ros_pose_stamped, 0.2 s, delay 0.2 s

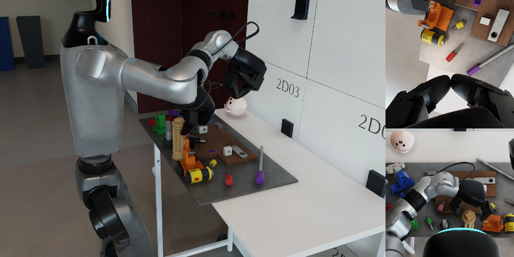R 332 -162 221, -23 -7 -97, 94 26 -24, 0, tips -13 84 121, -12 91 121, -50 44 58. L 226 -29 104, -50 6 -87, -15 -99 2, 61, tips 14 47 125, 15 118 132, 46 41 54. Camera -90 -920 514, 34 85 -40, 93 -37 1
right_pose: {position: {x: 0.3316, y: -0.1617, z: 0.2214}, orientation: {x: -0.600, y: -0.791, z: 0.096, w: 0.071}}
right_gripper: {position: 0.0000}
right_thumb: {thumb_x: -0.0128, thumb_y: 0.0836, thumb_z: 0.1215}
right_index: {index_x: -0.0122, index_y: 0.0914, index_z: 0.1207}
right_middle: {middle_x: -0.0502, middle_y: 0.0439, middle_z: 0.0584}
left_pose: {position: {x: 0.2264, y: -0.0293, z: 0.1043}, orientation: {x: -0.963, y: 0.077, z: 0.258, w: 0.009}}
left_gripper: {position: 0.0613}
left_thumb: {thumb_x: 0.0142, thumb_y: 0.0474, thumb_z: 0.1250}
left_index: {index_x: 0.0153, index_y: 0.1183, index_z: 0.1324}
left_middle: {middle_x: 0.0460, middle_y: 0.0405, middle_z: 0.0541}

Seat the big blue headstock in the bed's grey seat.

right_pose: {position: {x: 0.3317, y: -0.1618, z: 0.2215}, orientation: {x: -0.600, y: -0.791, z: 0.097, w: 0.070}}
right_thumb: {thumb_x: -0.0127, thumb_y: 0.0838, thumb_z: 0.1213}
right_index: {index_x: -0.0122, index_y: 0.0916, index_z: 0.1208}
left_pose: {position: {x: 0.2190, y: -0.0273, z: 0.0903}, orientation: {x: -0.962, y: 0.077, z: 0.260, w: 0.014}}
left_gripper: {position: 0.0657}
left_thumb: {thumb_x: 0.0140, thumb_y: 0.0481, thumb_z: 0.1250}
left_index: {index_x: 0.0151, index_y: 0.1175, index_z: 0.1323}
